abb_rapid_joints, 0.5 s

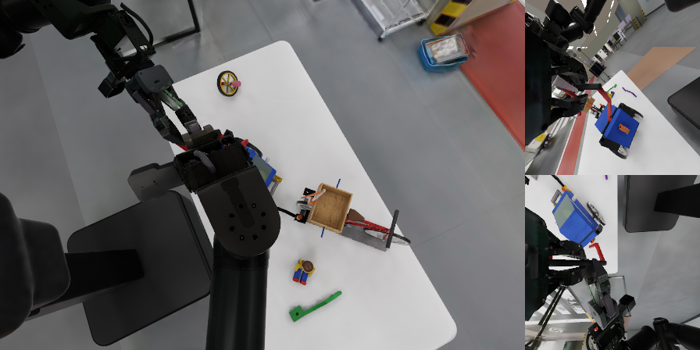R joints -90 -30 86 -93 -3 -29 55, 404 111 340, -10 63 -77, 4 78 63, 15. L joints -31 64 -15 -115 -72 -68 7, 388 115 332, 17 -85 -50, 62 49 -61, 35. Camera 449 -166 899, 10 22 -97, 91 -42 0
T_ROB_R: MoveAbsJ [-90.3,-30.4,86.3,-93.2,-2.8,-28.8,54.6], vmax, fine, tool0;
T_ROB_R: g_MoveTo 15.0;
T_ROB_L: MoveAbsJ [-30.7,63.6,-15.0,-115.4,-72.4,-67.8,7.4], vmax, fine, tool0;
T_ROB_L: g_MoveTo 34.9;

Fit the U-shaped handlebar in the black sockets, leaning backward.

T_ROB_R: MoveAbsJ [-90.3,-30.5,86.3,-93.2,-2.8,-29.0,54.6], vmax, fine, tool0;
T_ROB_R: g_MoveTo 0.0;
T_ROB_L: MoveAbsJ [-30.2,63.8,-14.7,-115.8,-71.7,-67.5,6.7], vmax, fine, tool0;
T_ROB_L: g_MoveTo 0.0;
